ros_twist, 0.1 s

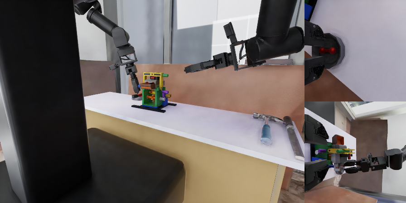R 305 -188 195, -7 96 -27, 100 7 -3, 35. L 384 172 51, 14 -22 -97, 85 52 0, 24. Camera -368 -459 231, 80 55 -25, 57 -82 0

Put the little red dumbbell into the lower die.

right_twist: {linear: {x: 0.000, y: 0.000, z: 0.000}, angular: {x: 0.00, y: 0.00, z: 0.00}}
right_gripper: {position: 0.036}
left_twist: {linear: {x: 0.007, y: 0.000, z: -0.019}, angular: {x: 0.00, y: 0.00, z: 0.00}}
left_gripper: {position: 0.023}
